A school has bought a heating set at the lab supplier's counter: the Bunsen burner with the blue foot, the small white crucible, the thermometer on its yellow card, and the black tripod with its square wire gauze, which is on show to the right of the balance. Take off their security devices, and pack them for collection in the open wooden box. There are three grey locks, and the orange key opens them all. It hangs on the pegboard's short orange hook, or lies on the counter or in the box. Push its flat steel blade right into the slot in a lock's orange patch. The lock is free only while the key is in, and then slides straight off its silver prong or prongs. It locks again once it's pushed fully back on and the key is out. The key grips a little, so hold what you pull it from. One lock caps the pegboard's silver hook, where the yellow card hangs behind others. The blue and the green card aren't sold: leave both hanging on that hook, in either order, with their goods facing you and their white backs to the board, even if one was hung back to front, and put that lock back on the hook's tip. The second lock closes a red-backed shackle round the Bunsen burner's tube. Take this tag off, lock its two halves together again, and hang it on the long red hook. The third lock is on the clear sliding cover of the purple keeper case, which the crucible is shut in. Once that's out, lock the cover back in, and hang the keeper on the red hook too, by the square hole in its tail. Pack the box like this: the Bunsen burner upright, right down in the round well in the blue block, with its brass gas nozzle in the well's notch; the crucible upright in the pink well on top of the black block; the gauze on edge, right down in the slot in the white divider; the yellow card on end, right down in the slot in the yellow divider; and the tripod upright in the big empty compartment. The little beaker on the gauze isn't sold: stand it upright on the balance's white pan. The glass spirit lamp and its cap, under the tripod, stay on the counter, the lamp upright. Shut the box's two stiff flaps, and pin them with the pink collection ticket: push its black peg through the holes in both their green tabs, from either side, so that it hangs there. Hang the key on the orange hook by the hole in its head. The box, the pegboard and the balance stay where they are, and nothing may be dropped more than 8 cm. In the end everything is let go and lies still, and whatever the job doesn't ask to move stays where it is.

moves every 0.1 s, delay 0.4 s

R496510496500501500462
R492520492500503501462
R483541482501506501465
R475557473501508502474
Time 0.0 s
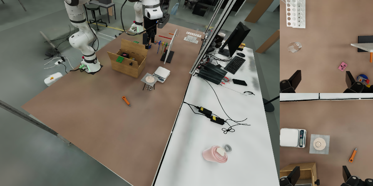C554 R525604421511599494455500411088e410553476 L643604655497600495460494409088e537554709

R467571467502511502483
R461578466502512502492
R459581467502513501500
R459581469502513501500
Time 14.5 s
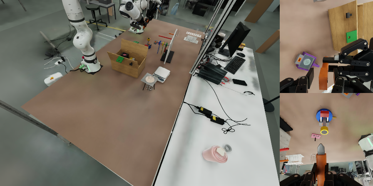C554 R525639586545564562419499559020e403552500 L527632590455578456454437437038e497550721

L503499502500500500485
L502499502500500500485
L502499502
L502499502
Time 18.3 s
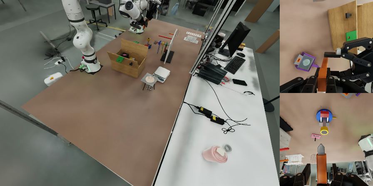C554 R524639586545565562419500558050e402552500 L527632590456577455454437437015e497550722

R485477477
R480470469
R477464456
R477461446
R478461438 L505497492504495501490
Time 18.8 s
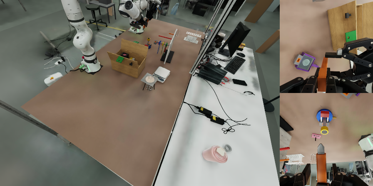C554 R524637585545564562419500559050e399551500 L527632589455577455454437437015e497550722

R480461434 L509494485508490502490
R482467440 L518488470515479504490
R484471448 L525484457521471505490
R487479462 L528485449525464506490
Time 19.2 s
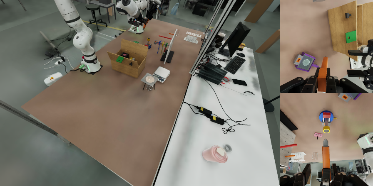C554 R520627574545564562419500559050e386551499 L527632589455577455455437437015e498550721

R491488478 L522489455519470505490
R493492485 L521493454519468506490
R496496492 L515497463514475505490
R498497495 L516498461515469505490
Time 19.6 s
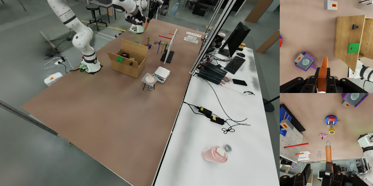C554 R516617557546564561420501559050e372552498 L532629584462583460472448419015e501549716

R499498497 L511498468511475504490
R500498498 L512498465513469503490
R500498498 L509498470510475503490
R501497498 L510498466512468502490
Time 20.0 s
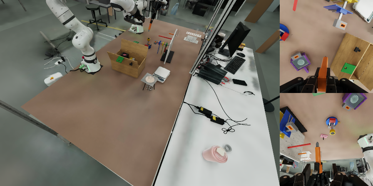C554 R514615552546564561420501560050e367553498 L539627574471590467502466406015e512550706

R501497499 L506498470509474502490
R502497500 L508499464511468501490
R502497501 L503499469508475501490
R502498502 L506499465510470500490
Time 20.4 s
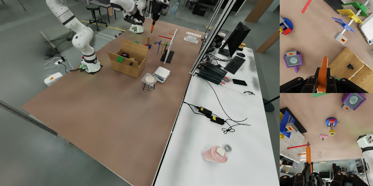C554 R513615551545565561420500559050e367553498 L545627567479593471532478408015e520552699

R502499501 L509500461512464500490
R502500501 L511500460513463500490
L509501458512464500490
L506502461509471501490
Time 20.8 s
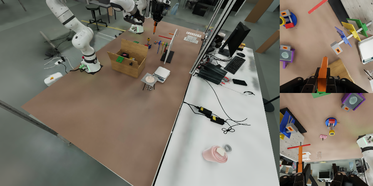C554 R513614551545565562419500559050e367553498 L550626560488596476559488420015e527556691

L504502464507476501490
L500505471504484500490
L497506476502490500490
L494516482501496500490
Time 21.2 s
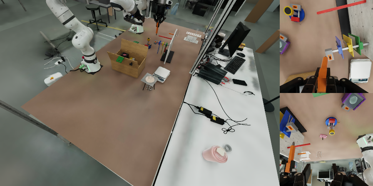C554 R513614551545565562419500559050e367553498 L555626553496599487584496447015e533564679

L491524487
L490526490
L489525490
L489517491498502498490
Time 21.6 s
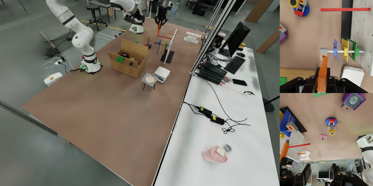C554 R513614551545565562419500559050e367553498 L558628547498600492593499464015e535572668

L489510492498502498490e490495500
L489505493498502498490e489494501
L487502494498502498490
L485499494497503499490
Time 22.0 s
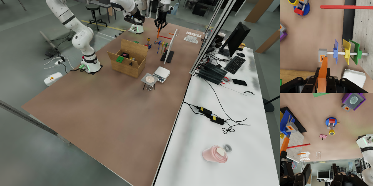C554 R514614551545565562419500558050e367553498 L559635546496600494594501465015e536575666

L485498494497503500490
L488498498498503500490
L493499501
L497500502
